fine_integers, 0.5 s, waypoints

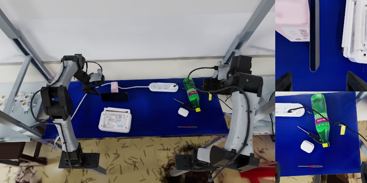R 278 -351 319, 48 2 -88, 0 -100 -2, 97. L 378 234 133, -10 -51 -86, -99 -4 14, 64. Camera -132 -18 972, 51 2 -86, 2 -100 -1
27779,-35106,31913,-30253,82,-7757,9714,37752,23391,13303,19447,-18045,3865,6393

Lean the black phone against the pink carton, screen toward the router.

27784,-35083,31918,-30252,81,-7756,9820,35071,25444,17521,19565,-19067,5275,8790
